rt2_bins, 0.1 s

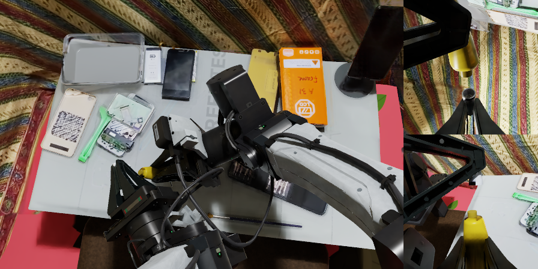R 223 83 103, -32 88 -35, 94 25 -24, 20. L 216 133 157, 84 50 -22, -54 71 -44, 9. Camera 126 7 663, 28 1 -96, 1 -100 -1

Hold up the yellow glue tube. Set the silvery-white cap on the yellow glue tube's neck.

0 128 128 128 128 128 128 221 128 128 128 128 128 128 251
